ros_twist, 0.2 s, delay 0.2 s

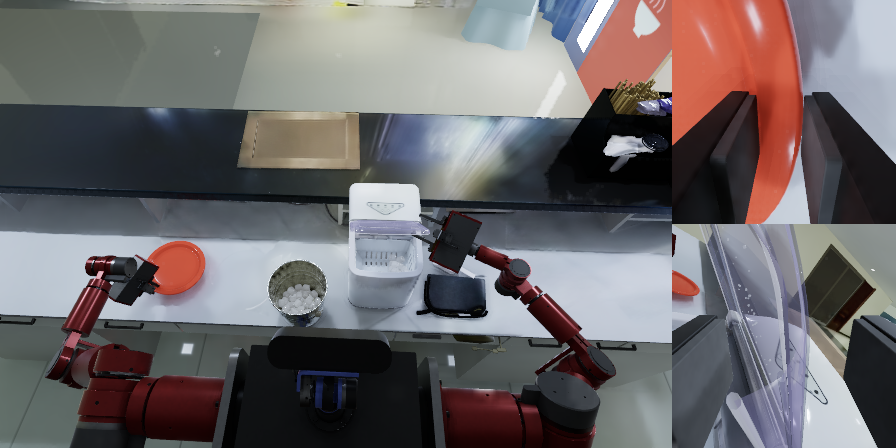R 499 -219 384, 47 88 -3, 74 -38 56, 46. L 422 651 60, 20 -12 -97, -85 47 -23, 17. Camera -92 -16 1285, 55 3 -84, 4 -100 -1

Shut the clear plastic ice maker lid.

right_twist: {linear: {x: -0.056, y: 0.000, z: -0.090}, angular: {x: -0.38, y: -0.83, z: 0.08}}
right_gripper: {position: 0.045}
left_twist: {linear: {x: -0.067, y: 0.114, z: -0.026}, angular: {x: 0.03, y: -0.02, z: 0.22}}
left_gripper: {position: 0.000}
